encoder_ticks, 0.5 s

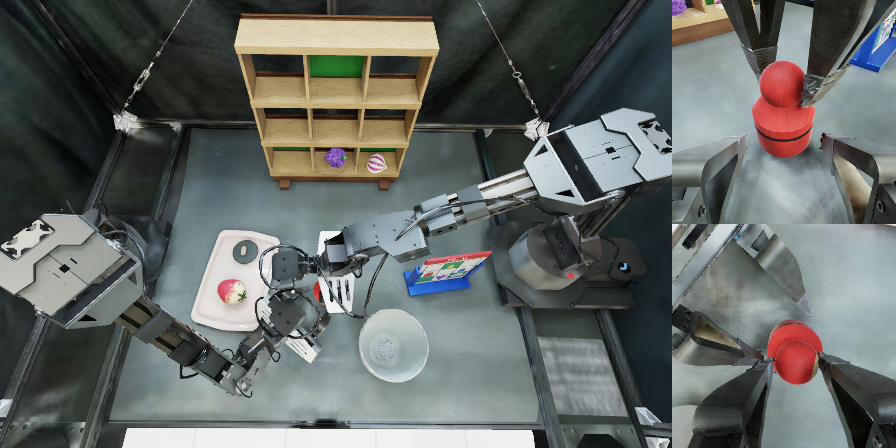R joints 9 21 7 -2 48 4, -68 3 68, -2 23 -97, 99 11 0, 33. L joints -37 40 18 -99 -71 35, -84 20 20, 69 -62 -37, -67 -74 0, 60. Camera -259 -7 723, 46 -1 -89, 1 -100 2
2154,2286,2126,2029,2592,2098,33,1624,2500,2252,921,1240,2443,60

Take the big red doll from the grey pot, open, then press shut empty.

2156,2287,2127,2029,2589,2099,0,1654,2504,2245,941,1254,2452,61
